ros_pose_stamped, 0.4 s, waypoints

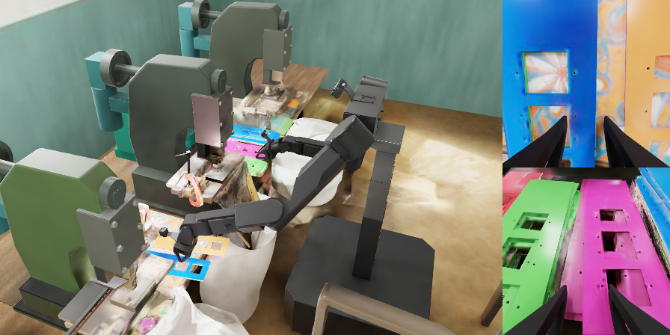R 504 -227 41, 84 6 -54, 7 -100 0, 44. L 519 518 18, 24 5 -97, 16 -99 -1, 38. Camera -181 1524 1246, 32 -76 -56, -92 -38 0
right_pose: {position: {x: 0.5043, y: -0.2266, z: 0.0412}, orientation: {x: -0.876, y: -0.031, z: -0.480, w: 0.017}}
right_gripper: {position: 0.0436}
left_pose: {position: {x: 0.5188, y: 0.5182, z: 0.0183}, orientation: {x: -0.989, y: -0.079, z: -0.124, w: 0.016}}
left_gripper: {position: 0.0379}

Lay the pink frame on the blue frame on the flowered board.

right_pose: {position: {x: 0.5055, y: -0.2326, z: 0.0371}, orientation: {x: -0.880, y: -0.029, z: -0.475, w: 0.015}}
right_gripper: {position: 0.0442}
left_pose: {position: {x: 0.5187, y: 0.5184, z: 0.0184}, orientation: {x: -0.989, y: -0.080, z: -0.124, w: 0.016}}
left_gripper: {position: 0.0387}
